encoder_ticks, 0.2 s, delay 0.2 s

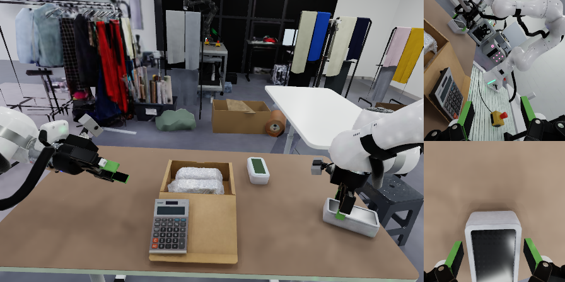R joints 2 -5 -6 -143 0 139 -67, 464 -433 45, 0 0 -100, 91 -40 0, 87. L joints -92 13 106 -139 -73 67 88, 369 214 220, -25 -96 -9, -53 6 84, 71. Camera -104 6 588, 87 -2 -48, 0 -100 5
2074,1996,1983,421,2051,3633,1283,87,1005,2191,3253,463,1221,2809,3050,71

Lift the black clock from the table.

2074,2017,1983,415,2054,3660,1286,47,1005,2191,3253,463,1221,2809,3050,70
